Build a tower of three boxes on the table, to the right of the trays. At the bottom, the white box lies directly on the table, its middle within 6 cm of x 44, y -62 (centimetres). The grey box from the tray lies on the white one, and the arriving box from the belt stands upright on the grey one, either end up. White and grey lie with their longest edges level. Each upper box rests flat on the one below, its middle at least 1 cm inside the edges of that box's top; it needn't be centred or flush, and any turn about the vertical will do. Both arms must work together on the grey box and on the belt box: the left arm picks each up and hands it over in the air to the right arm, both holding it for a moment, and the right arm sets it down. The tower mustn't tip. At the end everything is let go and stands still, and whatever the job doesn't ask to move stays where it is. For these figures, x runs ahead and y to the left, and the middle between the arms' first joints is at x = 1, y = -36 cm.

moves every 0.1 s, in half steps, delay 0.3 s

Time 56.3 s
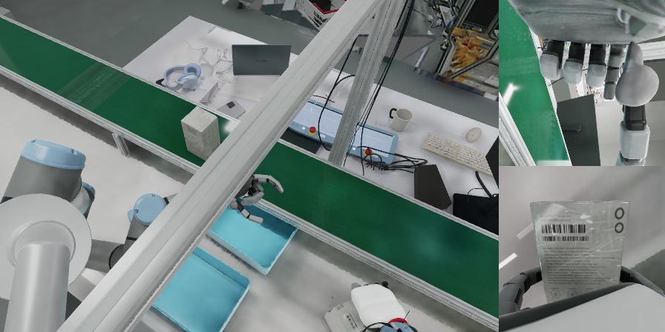C555 R581779314501600500462500592089 L508722372584500446554500584099

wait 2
R500486500
R498474501
R498462501
R501460502
R501456502
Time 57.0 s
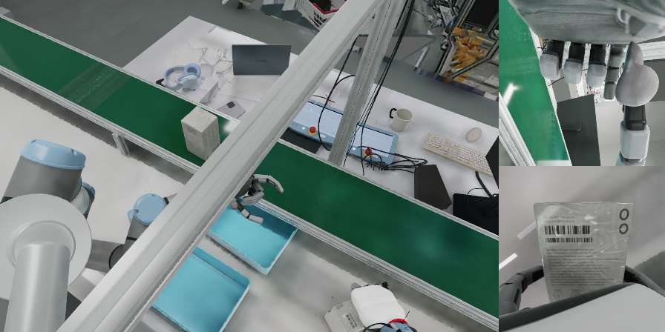C555 R581779313501600500462501592098 L508722372584500446554500584099

R501454502
R501452502
R500454500
R498454501
R498452501
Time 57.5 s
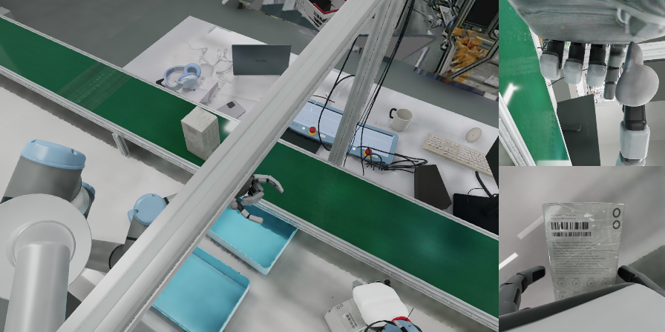C555 R581773313501600500462501592098 L508722372584500446554500584099

R498452501
R501454502
R501466502
R501476502
R501486502
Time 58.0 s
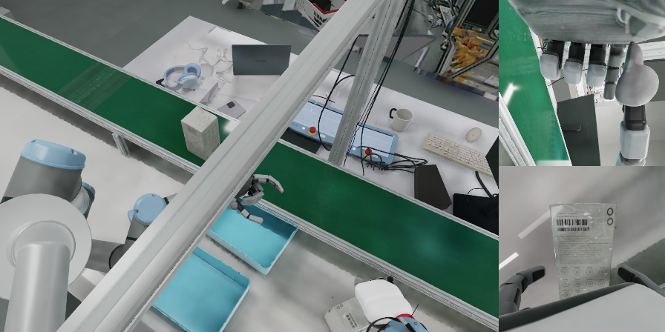C555 R581766313501600500462500592098 L508722372584500446554500584099

R501492502
R501496502
hold
hold
hold
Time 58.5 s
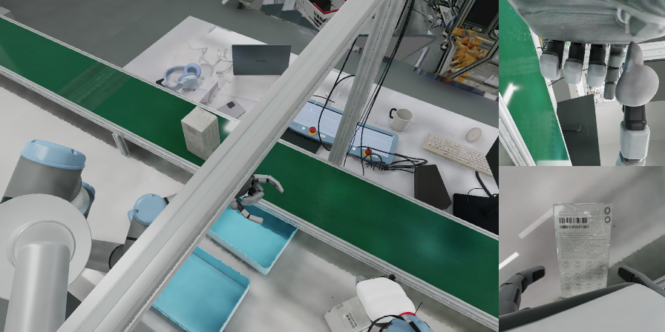C555 R581762313501600500462500592098 L508722372584500446554500584099

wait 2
L500504510505500504500
L498512534518498514500
L492524573536498528500
L480536623559496546500
L459542676575492564500
L428538724587490580500
L389524759591486591500
L402512709570488573500
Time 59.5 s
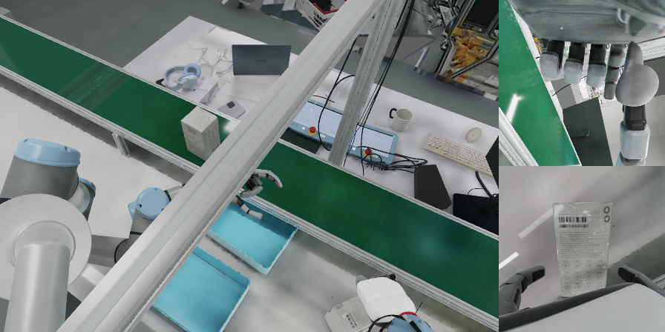C555 R581762314501600500462500592098 L507724379584516448554494584099

L369492716566486578500
L345472709559486578500
L370472663544488562500
L350458660541488564500
L346448641533488560500
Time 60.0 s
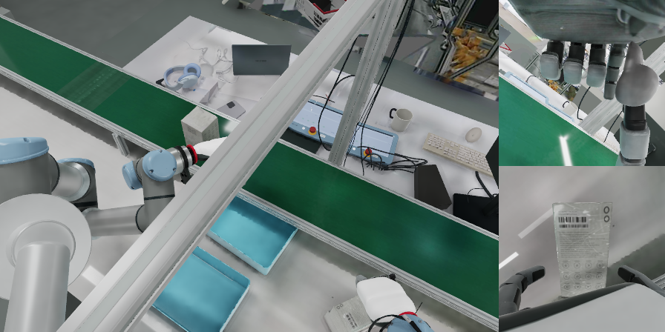C555 R581762314501600500462500592098 L494728412569566470554481582099

L348444624529488556500
L371448595522490546500
L410462563513494530500
L445476536509496518500
L472486519504498509500
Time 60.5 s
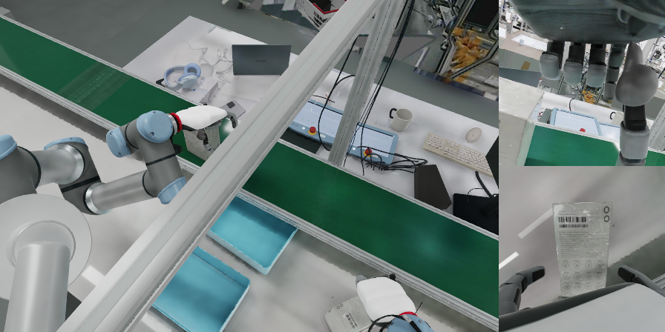C555 R581762314501600500462500592098 L472722436544589490555482581100

L486492508
L494496505
L497498502
hold
hold
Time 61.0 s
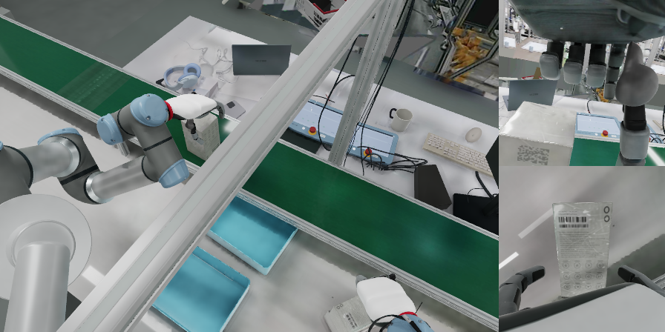C555 R581762314501600500462500592098 L463718442535594495555483582100

L487500522506498508500
L458500571523498528500
L428496617539496546500
L417492630543496550500
L433492603534496542500
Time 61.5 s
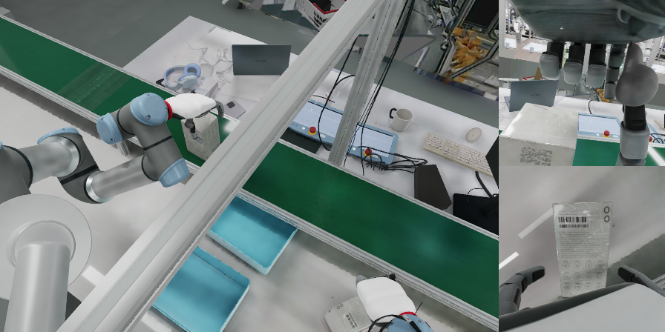C555 R581762314501600500462500592099 L463718443534594496555483582100

L453492568523498528500
L473494538512498516500
L486498518505498506500
L494498509
L498500504
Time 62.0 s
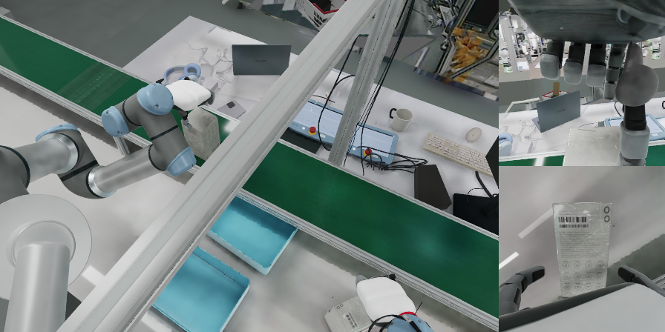C555 R581762314501600500462500592099 L453717458513598514558481579100

hold
hold
hold
hold
hold
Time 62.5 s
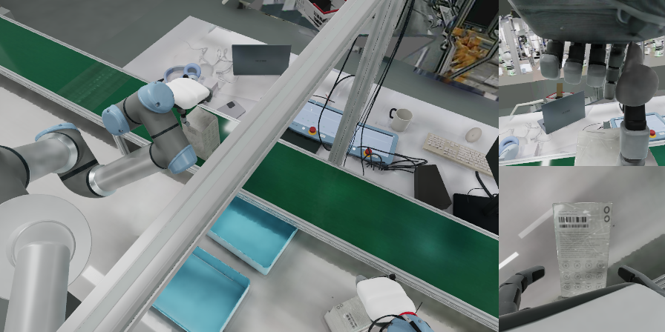C555 R581762314501600500462500592099 L452717460511598515558481580100

L502512499
L502524499
L502524499
L500530497
L500530497
L499530498
L499530498
L500526500
L500524500
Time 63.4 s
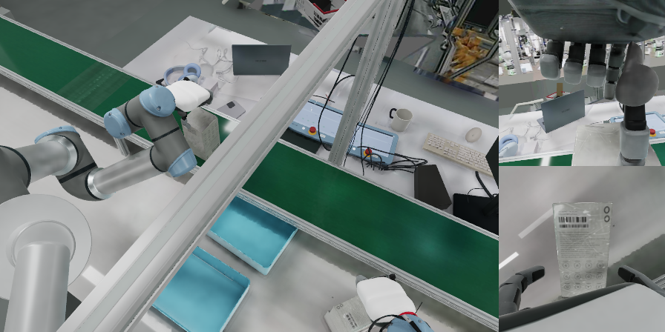C555 R581762314501600500462500592099 L452720460511598515557481580100

L502520499
L500518497
L500516497
L499516498
L499514498
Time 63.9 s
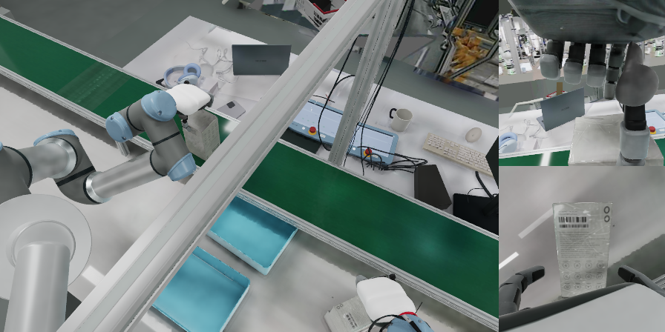C555 R581762314501600500462500592099 L452724460512598515557481580100

L499514498
L499512498
L502512499
L504510502
L508510507
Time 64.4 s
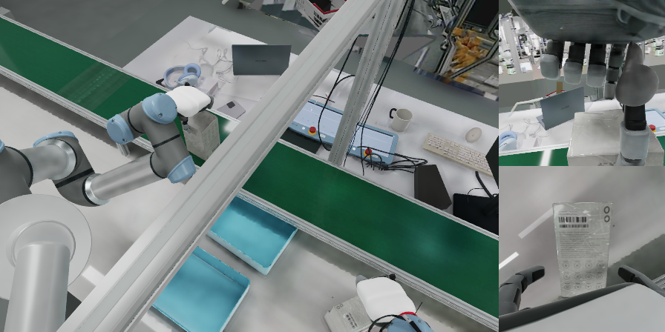C555 R581762314501600500462500592099 L452726460511598515557481580100

L510508513
L512508516
L510514513496502505500
L507516510492502506500
L504520505489502508500
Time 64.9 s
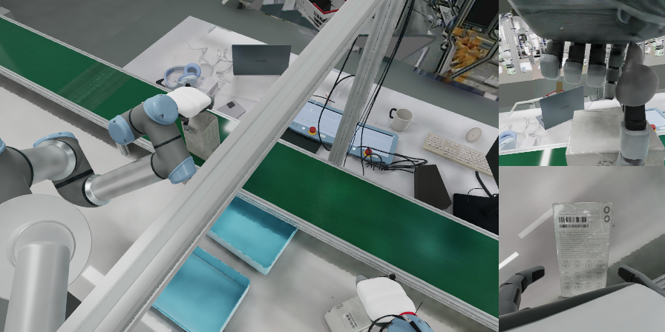C555 R581762314501600500462500592099 L452727460511598515557481580100

L502518503490500507500
L501518502490500507500
L500516500490500507500
L498516501490500507500
L498516501490500507500
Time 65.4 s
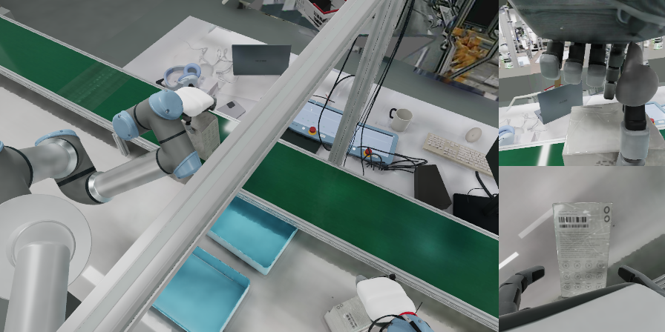C555 R581762314501600500462500592099 L454729462509599511558486580100

L498516501492500509500
L498514501493500508500
L500512500493500508500
L500512500494500505500
L500510500495500504500
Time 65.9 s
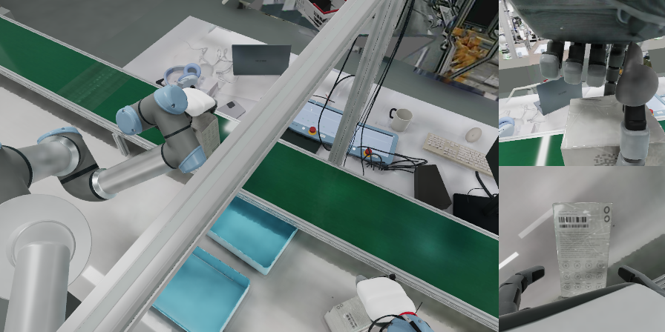C555 R581762314501600500462500592099 L454732462505600507559492581100

L500510500
L500508500495500504500
L498508501
L500508500
L498508501497500502500
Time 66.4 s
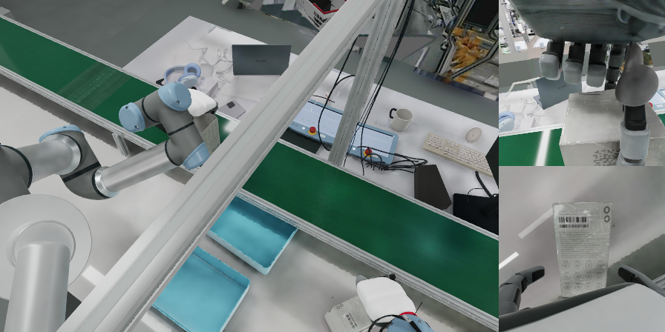C555 R581762314501600500462500592099 L454734462503600504559495581100

L497508500497500502500
L499508498497502502500
L500508500495502504500
L500508500
L500506500
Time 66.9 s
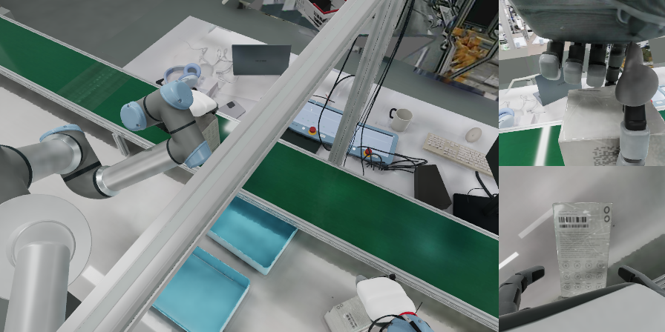C555 R581762314501600500462500592099 L454735462502600502559497581100

L500504500
hold
hold
hold
hold
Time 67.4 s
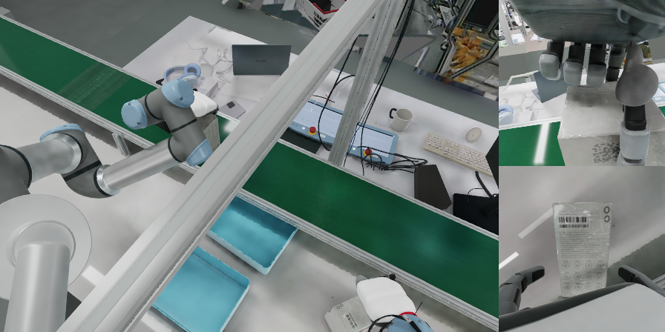C555 R581762314501600500462500592099 L454736462501600500559500581100

L498500501500500500460
L500500500500500500460
L500500500500500500460
L500500500500500500460
L500500500500500500460
L500488500
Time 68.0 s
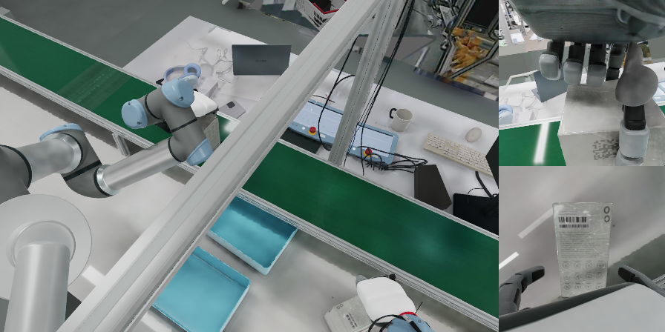C555 R581762314501600500462500592099 L454736462500600500559500581089

L500476500
L500466500
L500458500
L500454500499498498490
L500456500
L500460500494498492490
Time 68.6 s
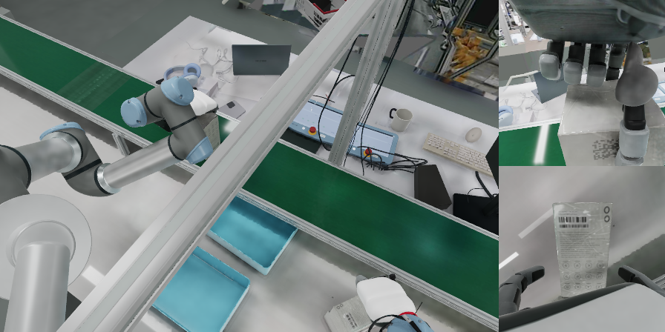C555 R581762314501600500462500592099 L454734462500600500559500581089

L500464500490500487490
L500470500486500481490
L500472500484500475490
L500482500484500479490
L497488500489498486490
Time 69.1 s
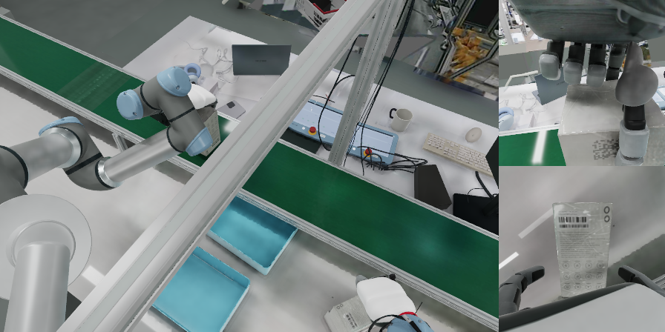C555 R581762314501600500462500592099 L454728462503600498559500581089

L497494500494498492490
hold
hold
hold
hold
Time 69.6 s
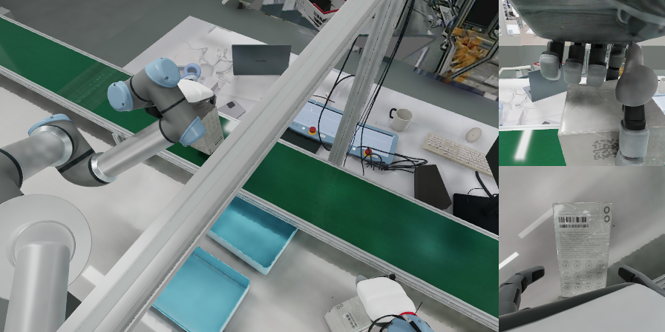C555 R581762314501600500462500592099 L454725462512599492559500581089

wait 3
L506500498499500498490
L523502490498500491490
L549502478495500484490
L581504462491498472490
L613502440487498460490
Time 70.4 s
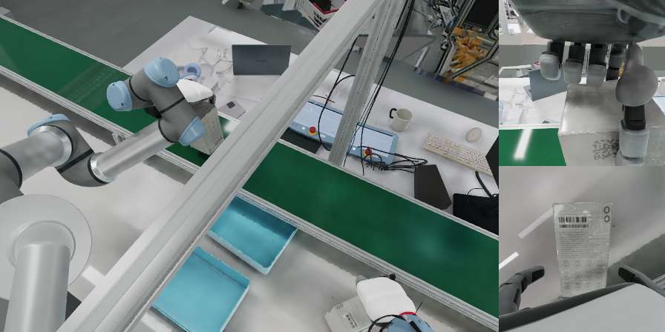C555 R581762314501600500462500592099 L454725462513599491558500581089

L641498421480496447490
L664490399475496436490
L680478380469498428490
L688464361461498422490
L688448344455500416490
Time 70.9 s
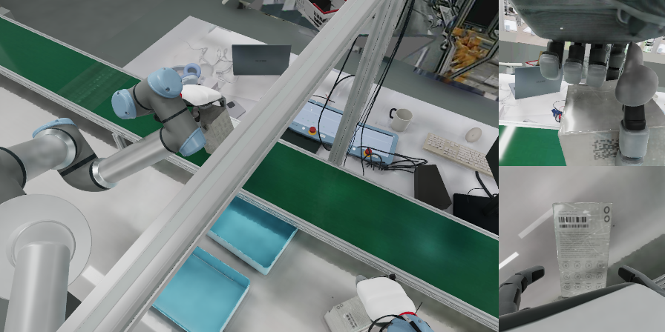C555 R581762314501600500462500592099 L466725456529595487557494582090

L683432330447502412490
L667418322441504412490
L648406321437506412490
L626398325436508415490
L603394337436510421490
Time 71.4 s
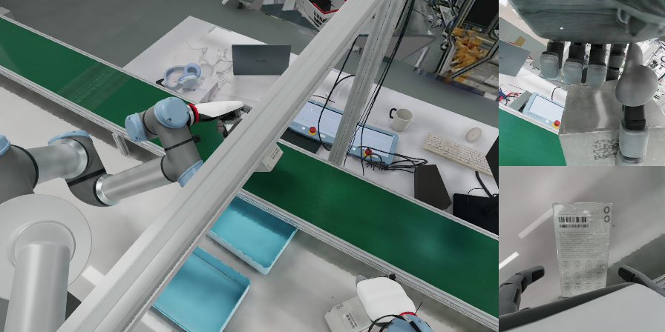C555 R581762314501600500462500592099 L494719435564571470552489585090

L579396353439510428490
L559404376443510438490
L540420400453508450490
L526440428464506465490
L515462454476504478490
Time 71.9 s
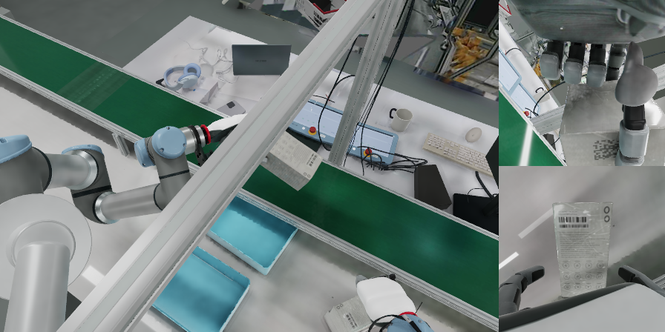C555 R581762314501600500462500592100 L512705410583526451552494586090

L510478473486504488490
L505488484492502493490
L503494490
L502498493
L502500496
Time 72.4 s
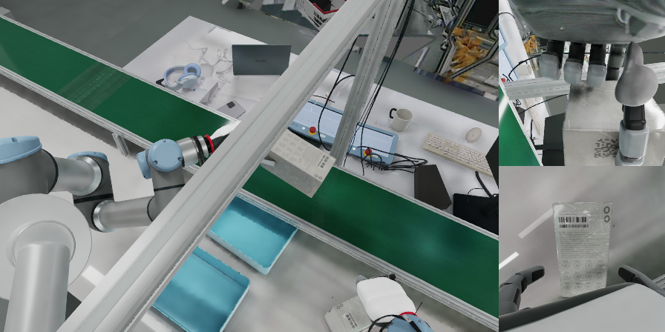C555 R581762314501600500462500592100 L516696400585502447553500585090

hold
hold
hold
hold
hold
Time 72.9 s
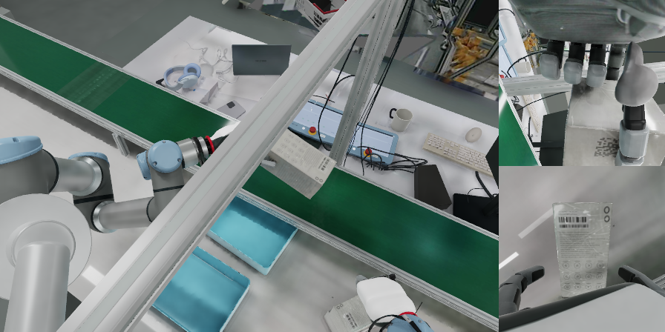C555 R581762314501600500462500592100 L516695399584500446554500584090

hold
R498500501
R494498505501504504500
R488496514502508509500
R480494523505514516500
R471490532505520524500
R462486543507526532500
R455480554507530540500
R448474564510534547500
R442466573512538553500
R440460583514540559500
